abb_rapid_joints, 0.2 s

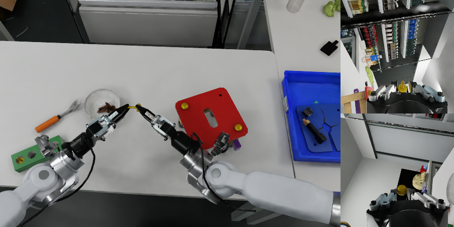R joints 1 52 -72 102 146 20 -28, 511 123 234, 54 83 17, 26 3 -97, 22. L joints 53 -22 10 -108 -133 7 30, 510 159 234, 68 -71 18, -26 0 96, 24. Camera 167 14 896, 45 3 -89, 7 -100 0
T_ROB_R: MoveAbsJ [1.5,52.1,-72.3,101.7,145.9,20.3,-27.8], vmax, fine, tool0;
T_ROB_R: g_MoveTo 21.6;
T_ROB_L: MoveAbsJ [52.7,-22.1,10.1,-108.0,-133.5,6.8,29.8], vmax, fine, tool0;
T_ROB_L: g_MoveTo 24.4;

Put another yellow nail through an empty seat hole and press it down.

T_ROB_R: MoveAbsJ [1.4,51.9,-72.2,101.7,145.9,20.2,-27.8], vmax, fine, tool0;
T_ROB_R: g_MoveTo 0.0;
T_ROB_L: g_MoveTo 26.5;
